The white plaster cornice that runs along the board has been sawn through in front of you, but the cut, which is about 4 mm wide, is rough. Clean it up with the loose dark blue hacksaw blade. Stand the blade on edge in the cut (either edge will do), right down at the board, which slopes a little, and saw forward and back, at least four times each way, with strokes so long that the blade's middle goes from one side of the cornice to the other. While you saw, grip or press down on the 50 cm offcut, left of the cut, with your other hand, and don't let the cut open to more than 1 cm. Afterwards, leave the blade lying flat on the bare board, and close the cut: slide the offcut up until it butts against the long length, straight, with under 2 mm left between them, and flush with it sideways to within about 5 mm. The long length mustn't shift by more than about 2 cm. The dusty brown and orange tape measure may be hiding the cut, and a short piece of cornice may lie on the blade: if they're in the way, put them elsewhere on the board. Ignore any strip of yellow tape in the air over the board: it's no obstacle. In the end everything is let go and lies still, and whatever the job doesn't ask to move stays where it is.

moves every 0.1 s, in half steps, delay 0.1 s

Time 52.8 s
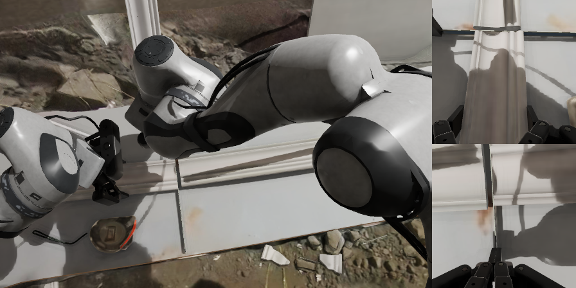C563 R473737377499600508401500488002e552610306 L448737345540591511518504402078e411591261

R490500576 L503500507
R489504582 L503500505
R491504566 L503500505
R488504567 L503500505
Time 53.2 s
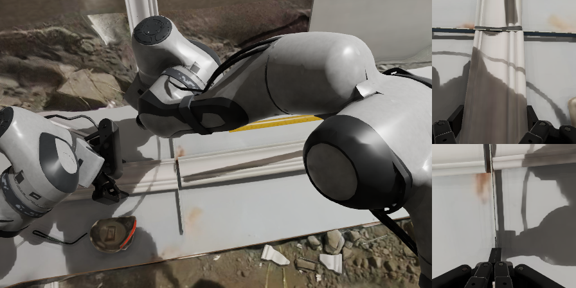C563 R472736388499600508401500488002e551617310 L448737345541591511518504402078e410591261

R488504567 L503500505
R488502559 L503500505
R489502549 L503500505
R494502527502496499498 L503500505
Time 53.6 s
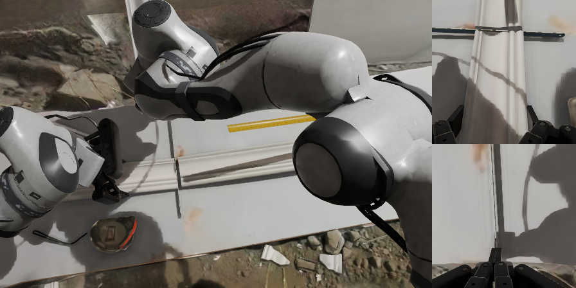C563 R470736397498600508401499489002e550624312 L448737345541591511518504402078e410591261

R498500510 L503500505
R504498491 L503500505
R509498480504498499498 L503500505
R513498464 L503500505
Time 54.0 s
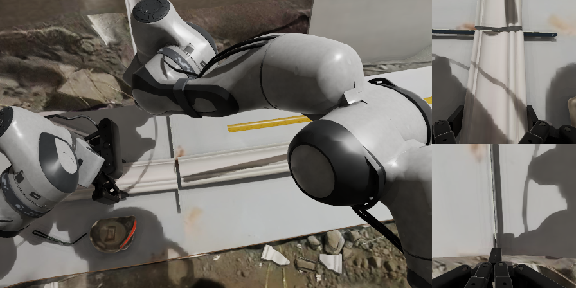C563 R469736399498600508401499488002e549626313 L448737345541591511518504402078e410591261

R516498448 L503500505
R525498430 L503500505
R532498415 L503500505
R536496402501502494498 L503500505
